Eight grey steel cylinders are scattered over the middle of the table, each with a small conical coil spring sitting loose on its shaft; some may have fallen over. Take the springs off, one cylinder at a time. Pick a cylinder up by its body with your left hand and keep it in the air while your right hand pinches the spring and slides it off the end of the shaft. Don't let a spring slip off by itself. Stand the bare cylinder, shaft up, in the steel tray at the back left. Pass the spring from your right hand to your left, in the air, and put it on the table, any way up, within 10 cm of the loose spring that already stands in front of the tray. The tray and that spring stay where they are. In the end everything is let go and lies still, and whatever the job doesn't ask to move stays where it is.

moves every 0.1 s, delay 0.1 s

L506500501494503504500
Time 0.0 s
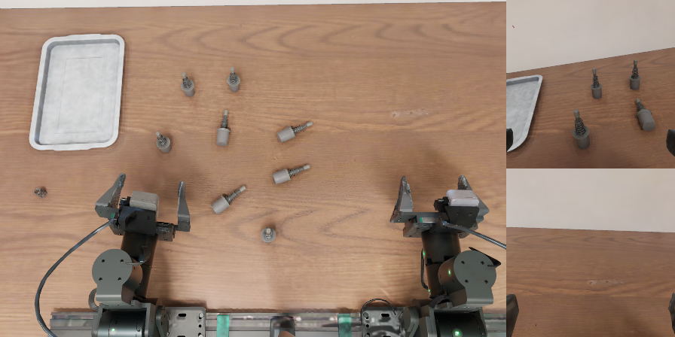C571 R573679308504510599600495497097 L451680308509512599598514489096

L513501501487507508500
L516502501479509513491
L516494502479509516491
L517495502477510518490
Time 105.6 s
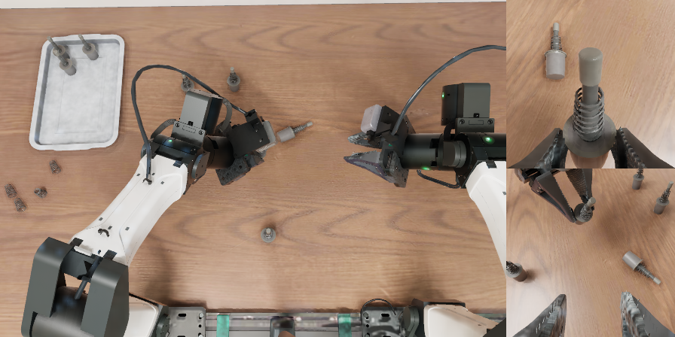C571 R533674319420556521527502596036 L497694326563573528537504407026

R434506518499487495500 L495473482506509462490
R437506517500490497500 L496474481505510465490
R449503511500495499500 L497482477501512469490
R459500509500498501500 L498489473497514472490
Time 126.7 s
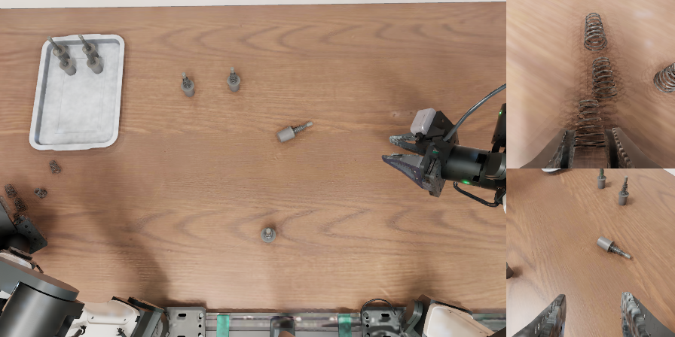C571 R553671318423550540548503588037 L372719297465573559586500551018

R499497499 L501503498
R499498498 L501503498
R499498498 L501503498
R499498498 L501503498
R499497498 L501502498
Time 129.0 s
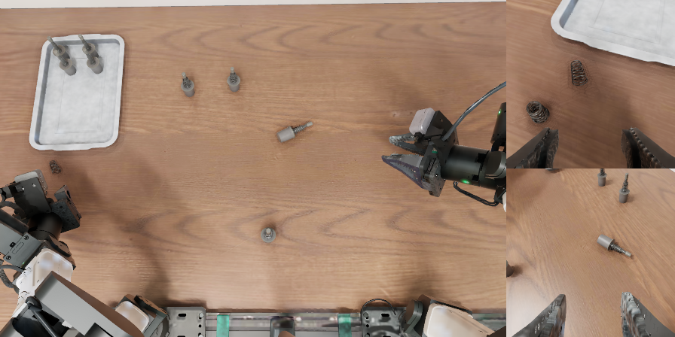C571 R553672318423551539547503588037 L399706314481558579597497526040

R500497499 L562511536506512497500
R500497499 L563513536505513496505
R500497499 L562514536505513496500
R500497499 L559504543508513498505
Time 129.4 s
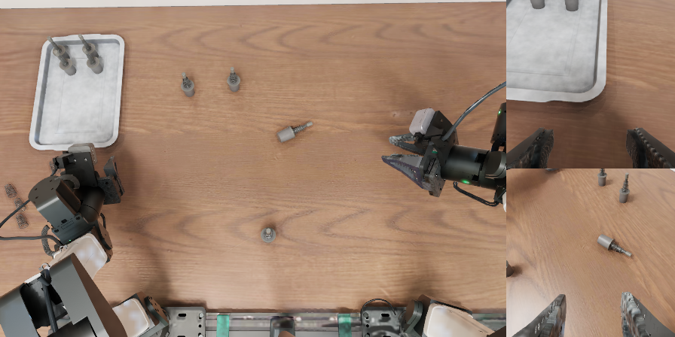C571 R553672318423551539547503588037 L419705329495549587600497507046

R500498499 L557498549510513499500
R500498500 L555496551510513500505
L554495552511513501500
L548505547507511501500
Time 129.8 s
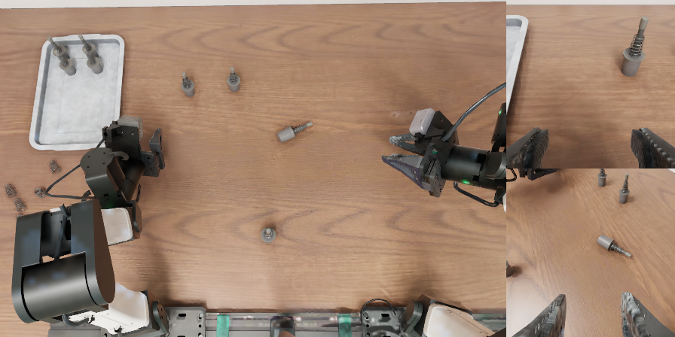C571 R553671318424551540547503588037 L441705346514538591599497485052

L540512546504509501500
L523512541503504501500
L512507536503501501500
L502502521503499501500
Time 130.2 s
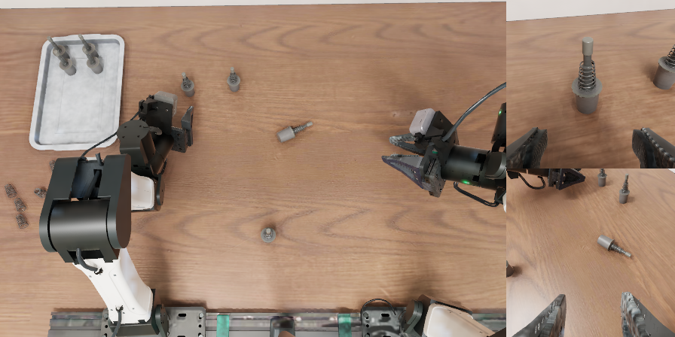C571 R553671318424551540547503588037 L454710361525535590597499474053

L499498510
L498498503
L498497502
L499498502
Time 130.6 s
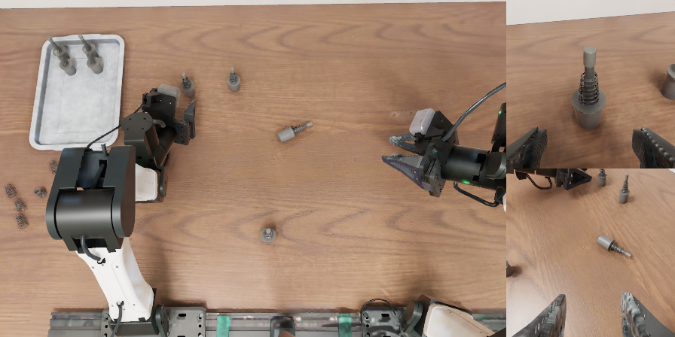C571 R553671318424551540547503588037 L455710365524534591597500474053

L499498502
L499498502
L499497502
L499498501
L499498501
L499498501
L499498501
L499498501
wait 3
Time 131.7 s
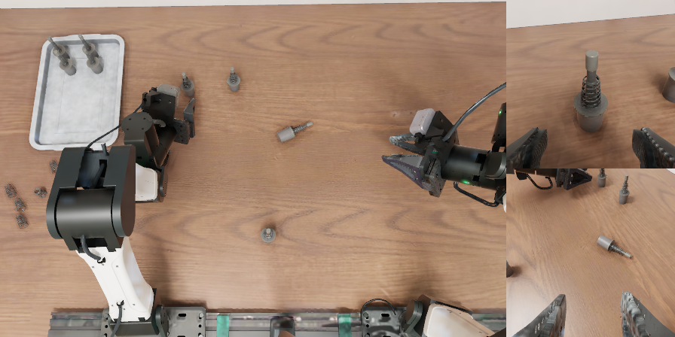C571 R553671318423551540547503588037 L454710365524533591597500475053

L502506510499499500500
L505512519
L506515524
L506516523
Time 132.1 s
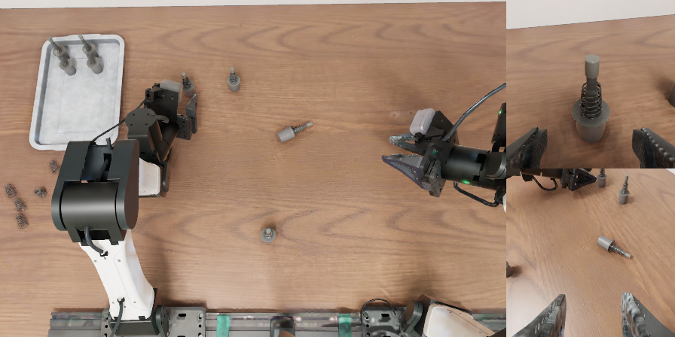C571 R553671318423551540547503588037 L456712369524533592597500475053

L505515521
L505514519
L503511512498499499482
L501507505498499499482
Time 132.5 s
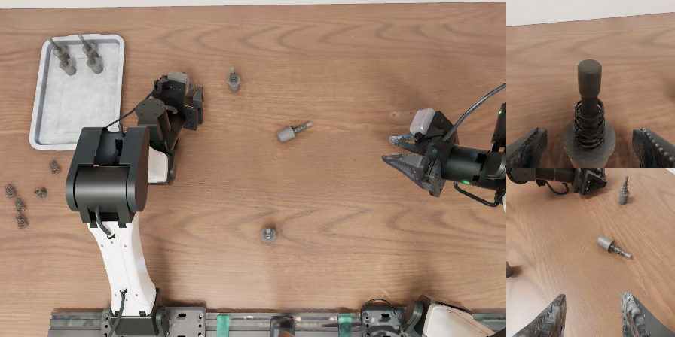C571 R553671318423551540547503588037 L458717377523532592597500475044

R483502504499495499500 L500502502499500500460
R467504508499490498500 L500499502500500500465
R444506510497483496500 L500500502500501500475
R432510513494481494500 L500500502500501500475
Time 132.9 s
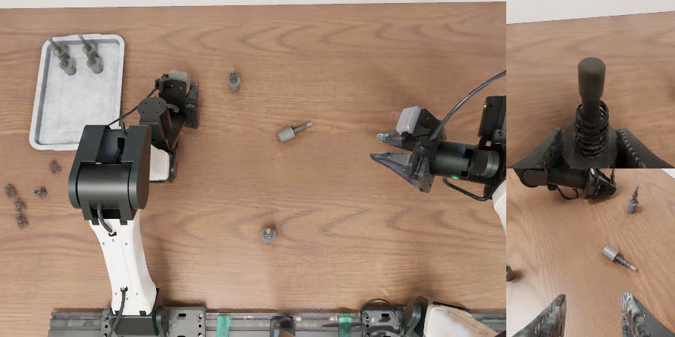C571 R545670319420550534538499592037 L458717377523533592597500476026

R428513513493481493500 L505479497501504499475
R429515514493482492500 L510459491503507497490
R435518513494487492500 L515446475505515499490
R439519512496491493500 L520436461508522501490
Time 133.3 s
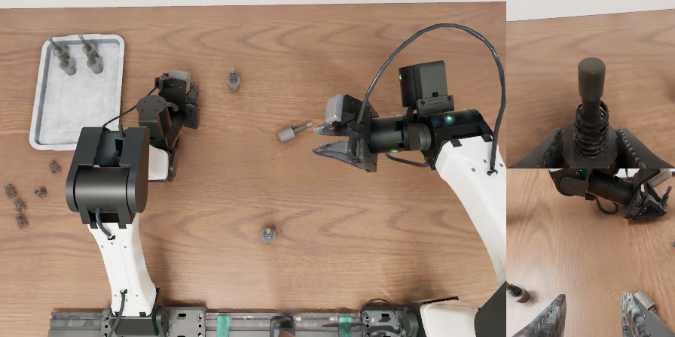C571 R519671322416554510512500599037 L459715376525534591597499474026

R454516506497497494500 L531443447507531501490
R465512504497501495500 L538455438506536501490
R482510504497503496500 L550464430504541501490
R493510505497504496500 L558467425504545500490
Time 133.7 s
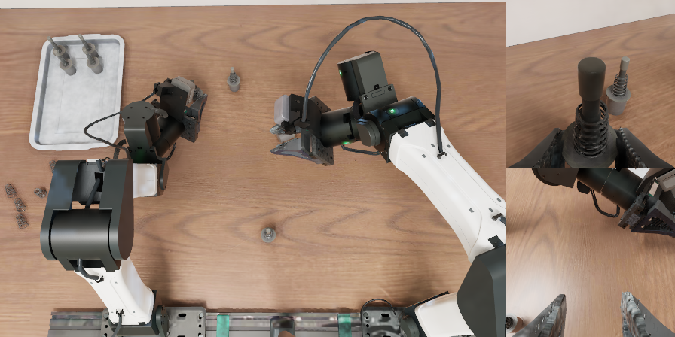C571 R503673323417556503503500600037 L468701360548533581586499450026

R499511506497504496500 L557463425506545499490
R500511506497503496500 L554461424508545498490
R500511505498502496500 L548456432511542498490
R500510505498502497500 L543452441513539497490
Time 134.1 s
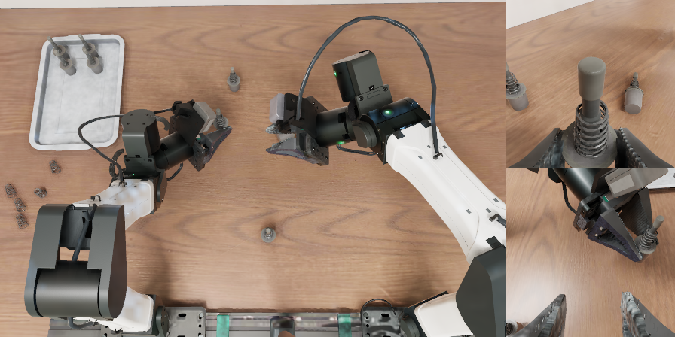C571 R502673323417556503505501600037 L483694340576535555560495420026

R500510505498502497500 L536452447517536496490
R500510505498502497500 L530449452521533494490
R500510504498502497500 L515473476512517497490
R500510504498502497500 L503498497500503501490
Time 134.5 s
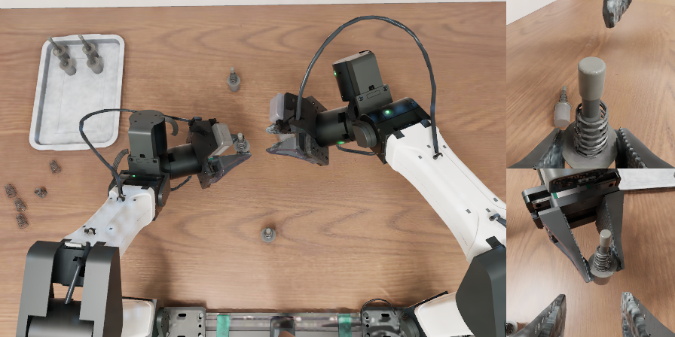C571 R502673323417556503505501600037 L493686325590531532533500406026

R500510504498502497500 L498505505496498502490
R500510504498502497500 L498502505
R500510504499501497500 L500495502
R500510504499501497500 L501492501
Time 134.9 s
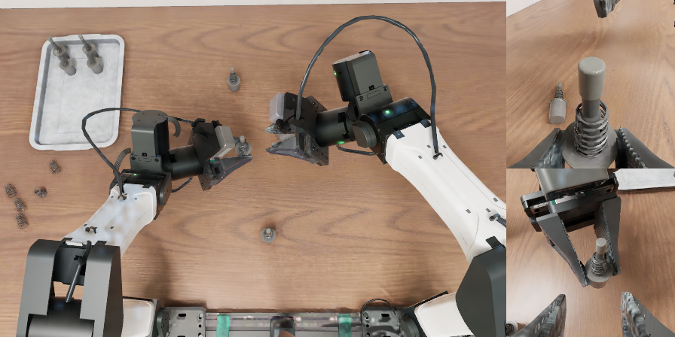C571 R502673323417556503505501600037 L493689325589534531534498406026

R500510504499501497500 L501492500
R500510504499501496500 L501492500502502498490
R500510504499501497500 L501492499502502498490
R500510504499501497500 L502492499502502498490
R500510504499501497500 L502492499502502498490
R500510504499501497500 L501492499
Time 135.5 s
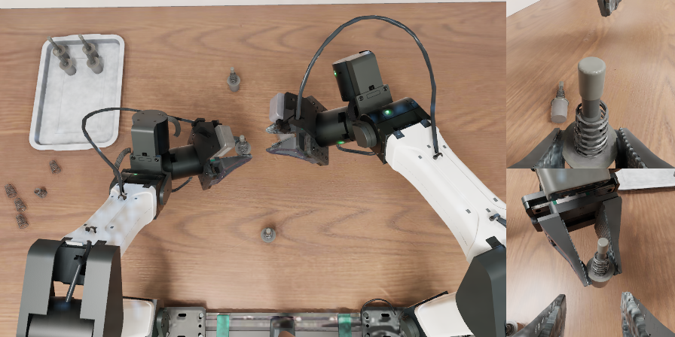C571 R502673323417556503505501600037 L493689325588534532534498406026

R500510504499501497500 L501492499
R500510504499501497500 L501492499
R500510504499501497500 L501492499
R500509504499501497500 L502492499
R500505503 L502492499
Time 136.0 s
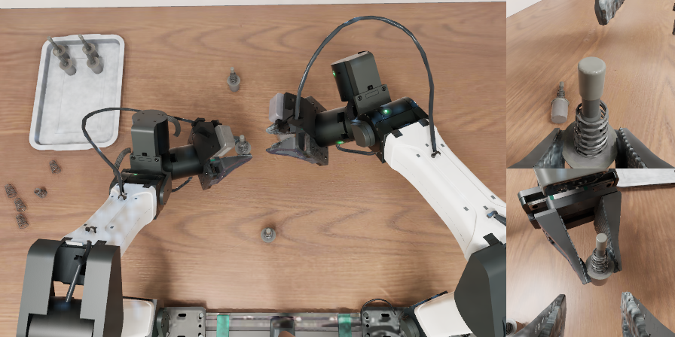C571 R502676324418557503506503600037 L493689325588534532534499406026

R499502502 L501492499
L501492499
L502492499
L501492499
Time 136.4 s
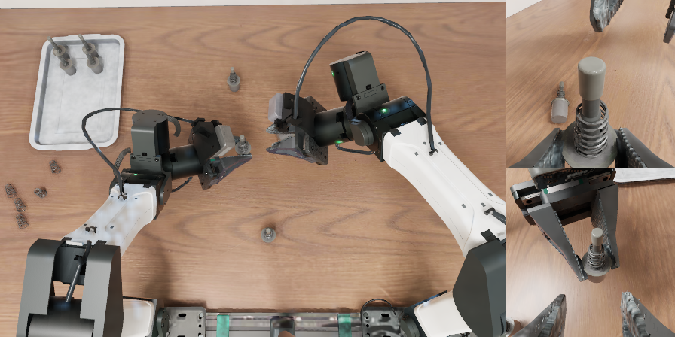C571 R502676324419558504506502600037 L493689325588534532534499406026

R489504502 L501494498
R479508503500500498500 L501495498
R474510503 L501495498
R475511503498502498500 L501496497
R480509504498503499500 L501496497
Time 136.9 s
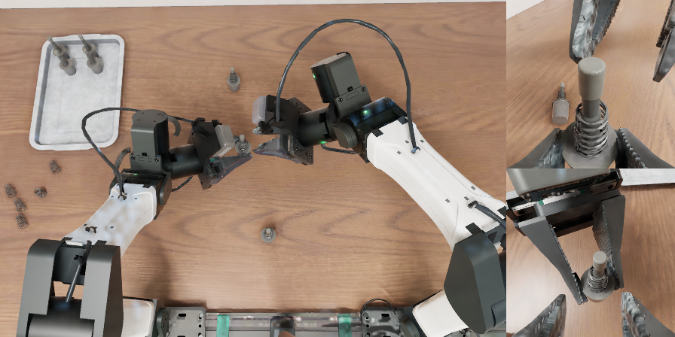C571 R495678324419559503504501600037 L493688325588534532534499406026

R482508503498503500500 L501496497
R490505502498503500500 L501496497
R496503501497502499500 L501496497
R500502502498502499500 L501496497
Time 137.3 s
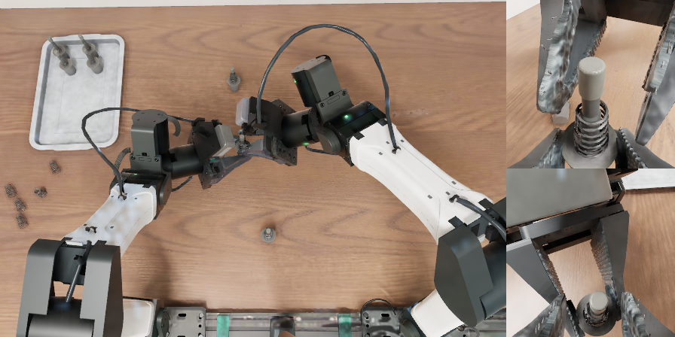C571 R490680325419559503505501600037 L493688326588534532534499406026

R500501502 L501496497
L501497497
L501497498
L500498498
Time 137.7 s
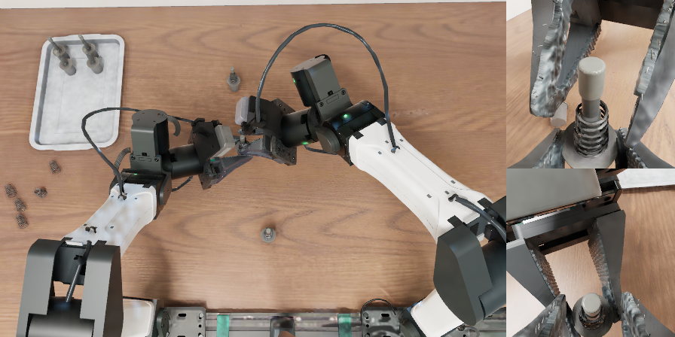C571 R489680325419559504505501600037 L493688325589533531533499406026

L500498498
hold
hold
hold
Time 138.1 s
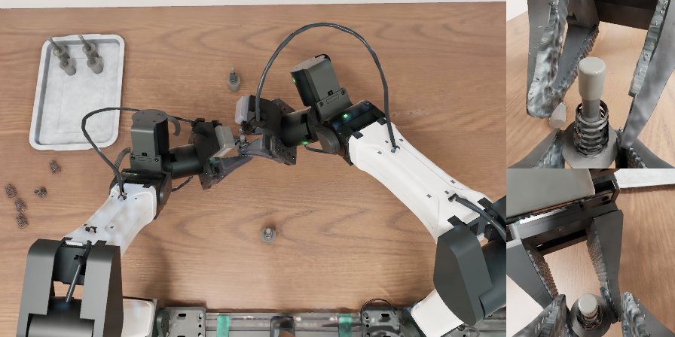C571 R489680325420559504506502600037 L493688325589532531533499406026

hold
R500501499499500500486 L499500500
R501501499499500500486 L499501501
R501500499500500500479
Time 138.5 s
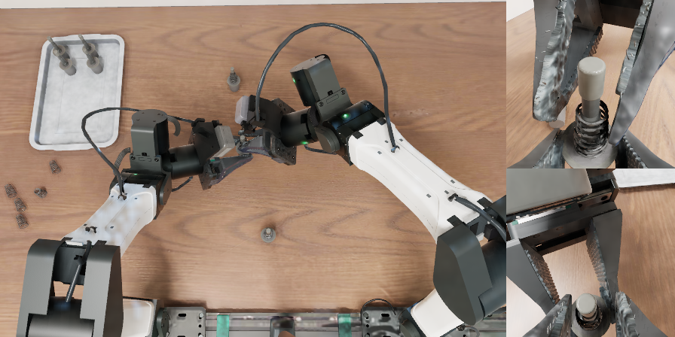C571 R489681325420559504506502600026 L493688325590532531533499405026

R501500499500500500485
R501499501500500500491 L500500500
R500498502501500500493
R501486500502500501493 L500502500
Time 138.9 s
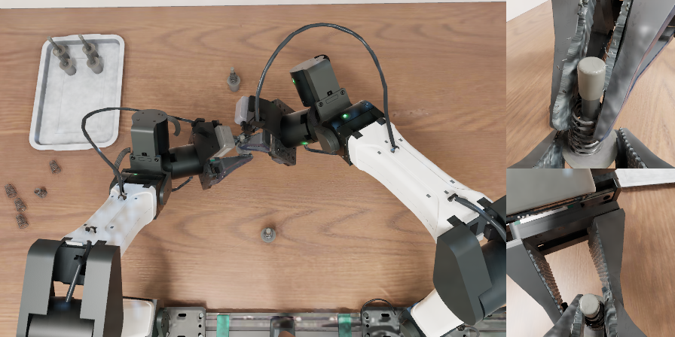C571 R489681325420559503506503600015 L493688325590532531533499405026

R502475497503500502493 L500503501
R502468497504500502490 L499511496497499501490
R502462497504500502490 L499520492494499501490
R501455498505500503490 L499521492494499501490
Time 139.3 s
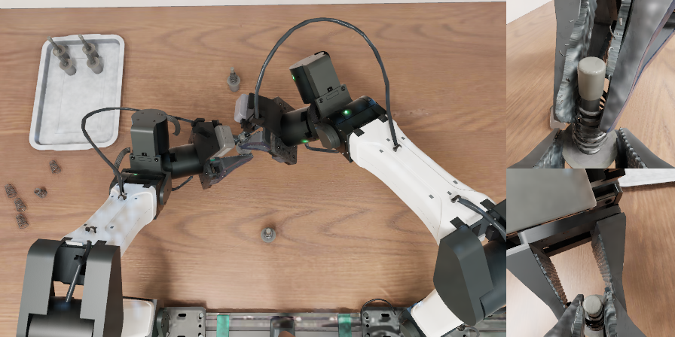C571 R490678325421561502506505600015 L493687325590532531532500405026

R501453499505500503490 L499521493495499501490
R501453499506500503490 L499518495496499501490
R502455498505500503490 L498516496496499501490
R509458499505498505490 L477513507497488503490
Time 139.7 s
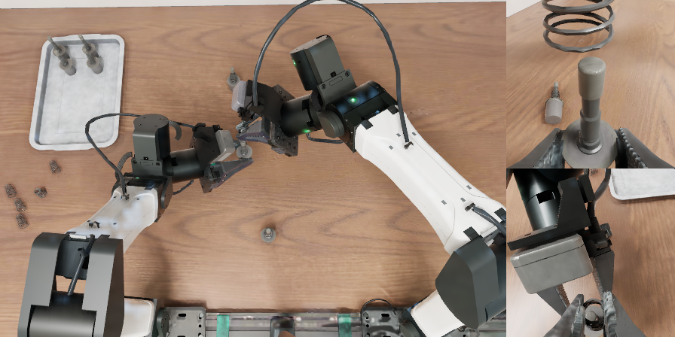C571 R489668325420561502506504600015 L493691324590532530532499405026

R515459501505497507490 L456509519499478504490
R501477501496499508490 L433507527499468504490
R487493503487502507490 L423503530499463504490
R476505505475507507490 L418508528496462502490
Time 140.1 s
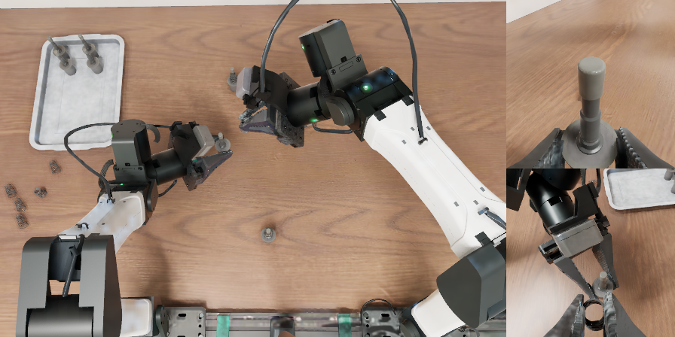C571 R490660326418557502507507600015 L476692331578533552556500417026

R472512510467511507490 L417514527494461501490
R471513510462514507490 L415509531496461501490
R472508510461515507490 L412504536497461500490
R472505509460516507490 L411506535497460500490
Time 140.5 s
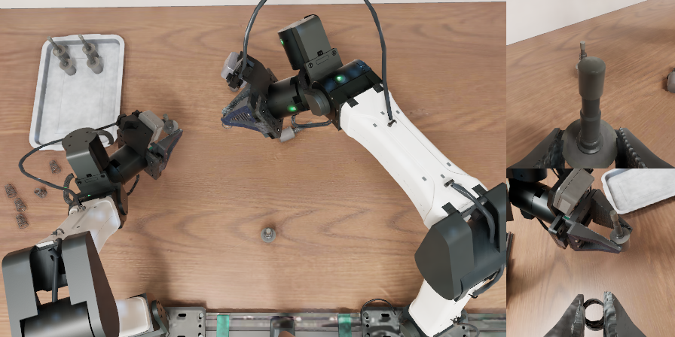C571 R482665331416554496517534592015 L453692340556533576580502440026

R472506509460516507490 L408504535498459500490
R472508510459516507490 L407506532497458500490
R471511511457516506490 L406508530497457499490
R466514513457516505490 L405507528498457500490
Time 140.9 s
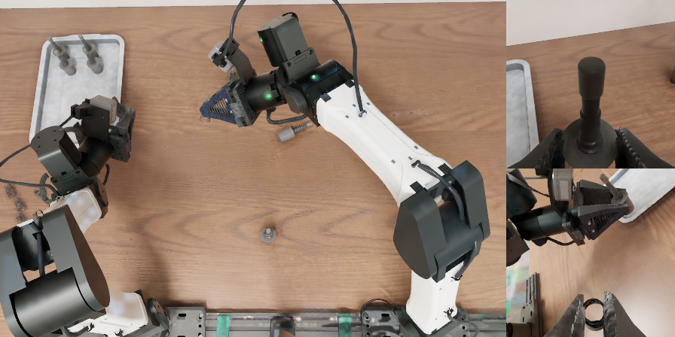C571 R472669336411546494529565571015 L427693350525534591596501474026

R461517514457515505490 L403507527498456500490
R459520520465515503490 L405508526499457500490
R459524525472515500490 L407508526500458501490
R466517523483511499490 L421515530499466500490
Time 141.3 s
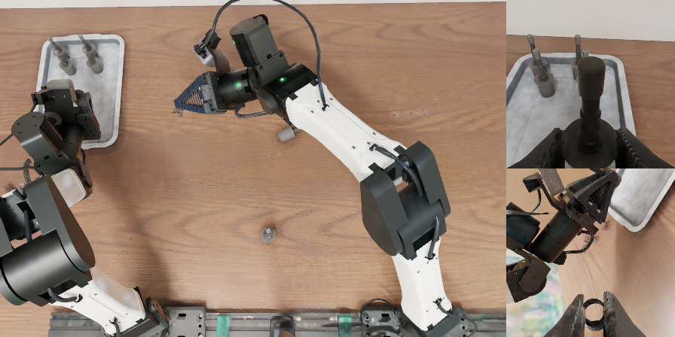C571 R458675343408539493533586538015 L401696361490535593599501511026

R472509520491508499490 L434521534499474498490
R484501513497505500490 L457528541500484499490
R494498508499503500490 L475533545500492500490
R500500505 L484532534499495500490
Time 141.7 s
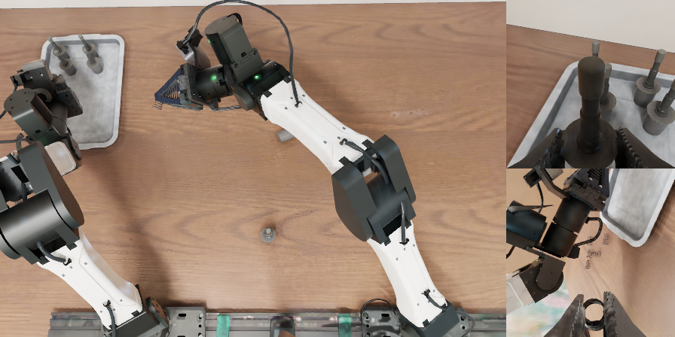C571 R449679348408539495536589526015 L385703374473535589596500529026

R501502504 L489526525500496501490
R501504503 L491512513501495501490
R501504503 L491503507501495502490
R501504503 L492499503501495502490
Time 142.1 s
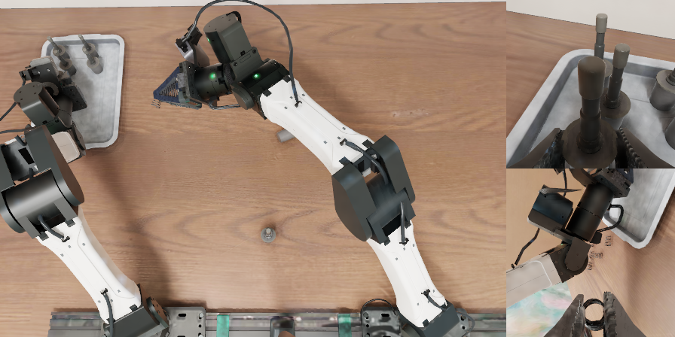C571 R449678348408539496536590526015 L383712381473537589596499529026

R501504503 L493498504501495502490
R501504503 L493500503501495502490
R501504503 L493500503500495501490
R501503503 L493501502500495501490
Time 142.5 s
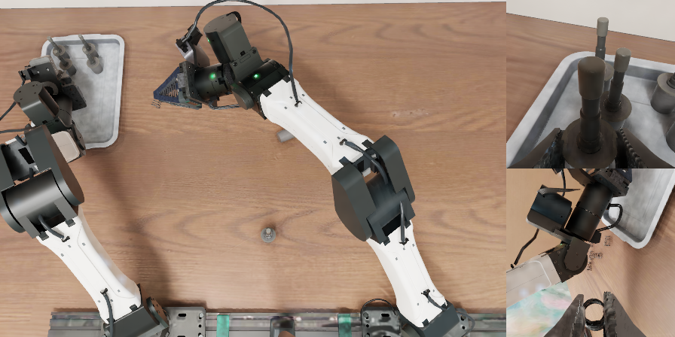C571 R449679348408539496537590525015 L382711382473536589596499530026

R501501502 L493501502500495501490
R501500502 L494502502500495501490
R501499501 L494502502500495501490
L494502502500495501490
L494502502500495501490
R501499501 L494502502500495501490
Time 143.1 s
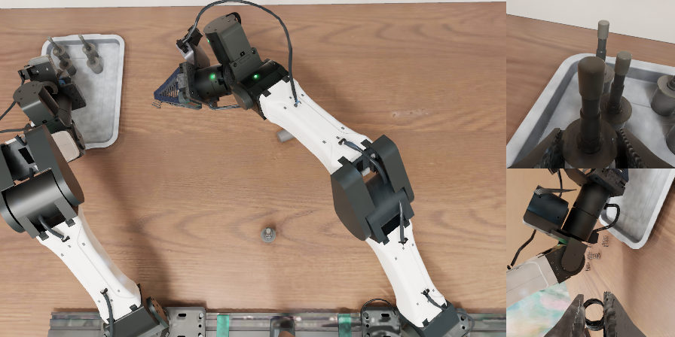C571 R449679349408539496537589525015 L382711382472536589595499530026

L495502501500496501490
L496500500
L497499500
L498499500
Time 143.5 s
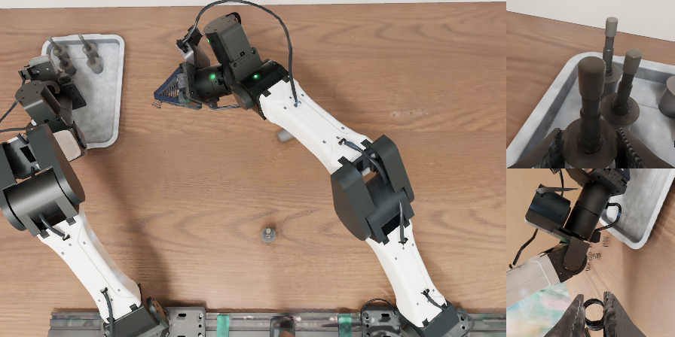C571 R449679349408539496537589525015 L381712382469536588594499533026

L499499501
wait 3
L499507502
L498514503
L499515501500500500517
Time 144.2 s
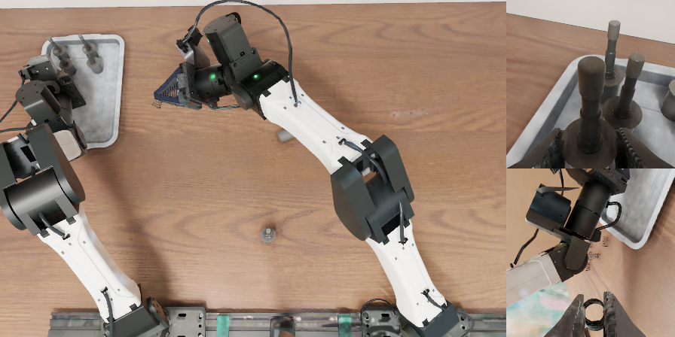C571 R449679349408539496537589525015 L381712383468534588594500534026

L500511499499500500517
L500503499500500500514
L500503499
L505492489500500500500
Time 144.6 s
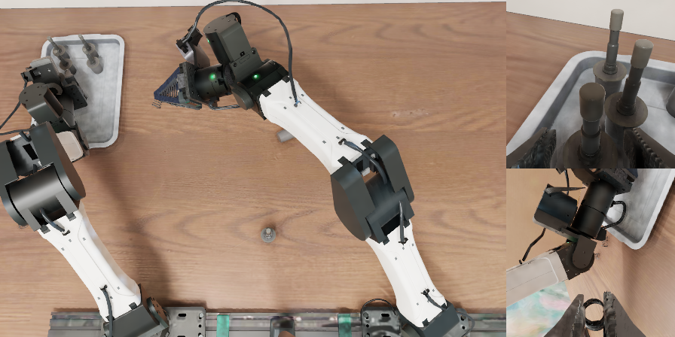C571 R449679349408539496537589525015 L380714383468533589594500534042

L509479480501500500500
L528468467501508501500
L543453461503516503500
L551449452504521503500
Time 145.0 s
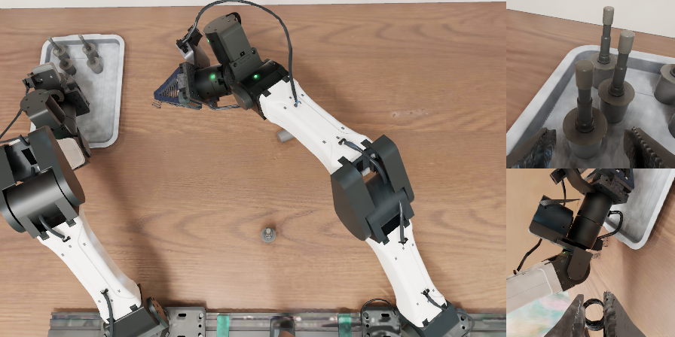C571 R449679349408539496537589525015 L384711377470533589595500532042

L554458444502523502500
L562471440500526500500
L565477439499528500500
L571480440499530499500
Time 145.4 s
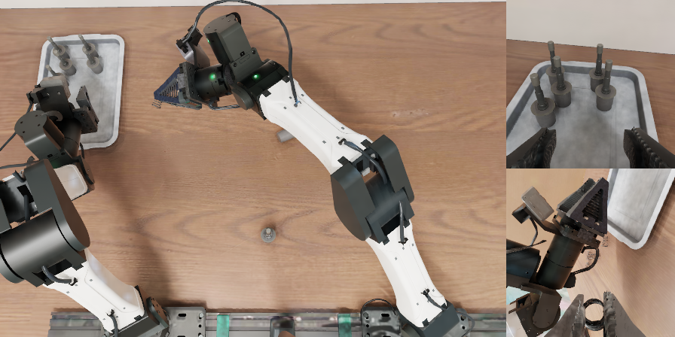C571 R449679349408539496537589525015 L401696361489529595599500512042

L574481440500532499500
L575482439501534499500
L575483438501535499500
L577484444502535499500
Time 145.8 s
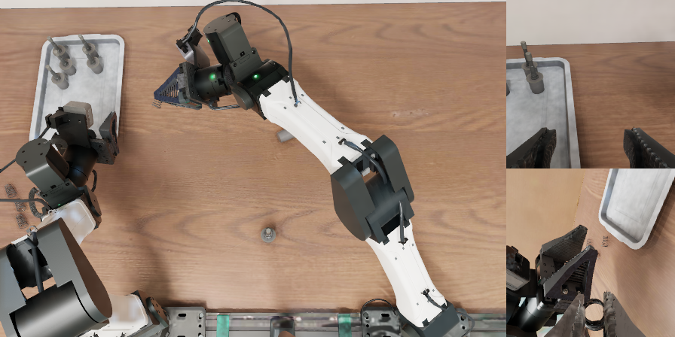C571 R449679349408539496537589525015 L425688342521531593598497479042

L579484450503535500500
L557487481504524501500
L535489509504513501500
L515498512501505500500
